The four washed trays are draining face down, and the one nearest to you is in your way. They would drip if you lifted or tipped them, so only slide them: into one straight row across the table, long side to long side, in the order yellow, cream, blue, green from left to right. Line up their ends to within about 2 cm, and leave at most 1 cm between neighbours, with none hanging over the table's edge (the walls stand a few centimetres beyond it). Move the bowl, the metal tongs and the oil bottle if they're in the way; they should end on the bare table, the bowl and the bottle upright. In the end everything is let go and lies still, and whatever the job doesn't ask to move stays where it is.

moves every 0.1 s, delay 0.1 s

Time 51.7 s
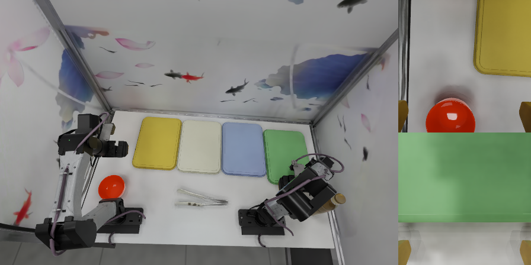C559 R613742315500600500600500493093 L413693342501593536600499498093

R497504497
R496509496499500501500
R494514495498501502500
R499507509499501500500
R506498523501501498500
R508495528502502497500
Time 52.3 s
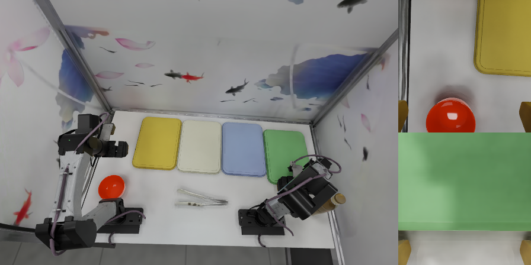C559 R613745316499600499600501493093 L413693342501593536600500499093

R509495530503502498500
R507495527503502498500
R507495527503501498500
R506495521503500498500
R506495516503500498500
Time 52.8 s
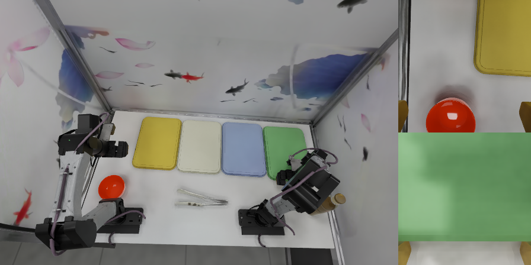C559 R613745322500600499600500493093 L413693342501593536600500499093

R506478508503501499500
R506462503504502499500
R493441511509503499500
R480427521515503498500
R466431526517504498500
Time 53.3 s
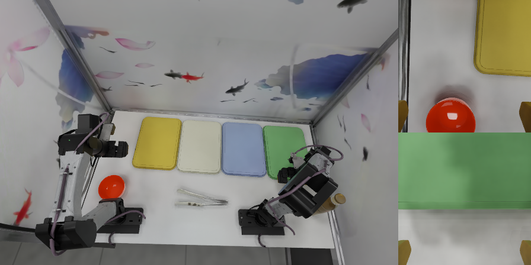C559 R610731322498600500600502493093 L413693342501593536600500499093

R457441527517505499500
R452445527517506500500
R452441530518507499500
R453437533520506498500
R452436532520505498500
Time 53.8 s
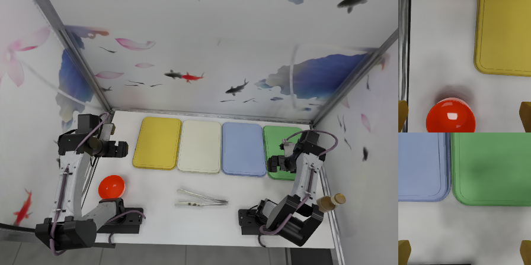C559 R592711331500598518600500496093 L413693342501593536600500499093

R458446525516502500500
R465455520513499500500
R482471511508501500500
R493482505506503499500
R500489501503504499500
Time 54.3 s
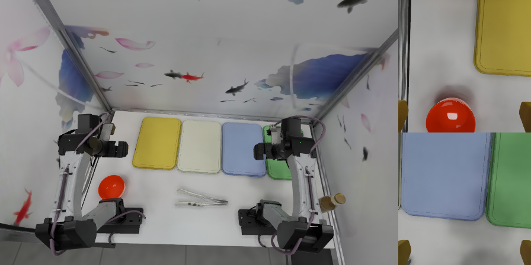C559 R576695339498594534600502501093 L413693342501593536600500499093

R501490501503503499500
R501490501503502499500
R501489501503501498500
R501489501503501498500
R501490501503501498500
R501489501503501499500
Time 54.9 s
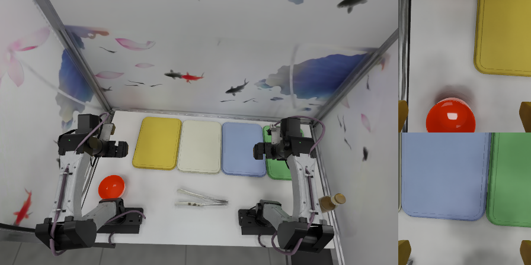C559 R576695339498594534600502500093 L413693342501593536600500499093

R501489501503501499500
R501489501503501499500
R501489501503501499500
R501489501503501499500
R501489501503501499500
R501491502503501499500
R501494501
R501497500
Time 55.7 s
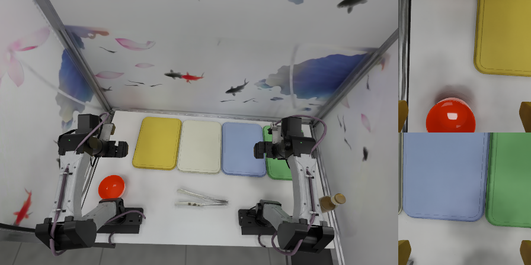C559 R576693340499593536600501500093 L413693342501593536600500499093

hold
hold
hold
hold
hold
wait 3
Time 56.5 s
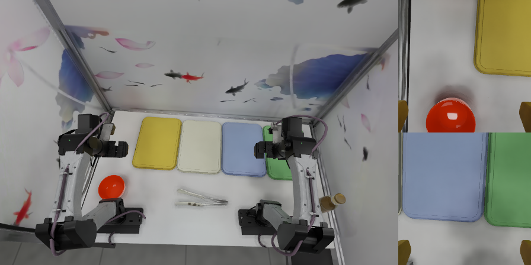C559 R576693340499593536600501499093 L413693342501593536600500499093

hold
hold
hold
hold
hold
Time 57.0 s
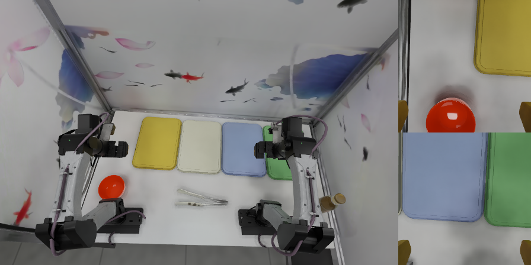C559 R576692340499593536600501499093 L413693342501593536600500499093

hold
hold
hold
hold
hold
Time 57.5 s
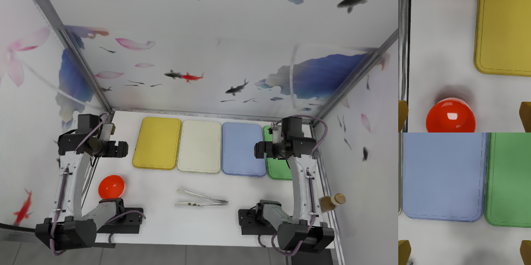C559 R576692340499593536600501499093 L413693342501593536600500499093

done
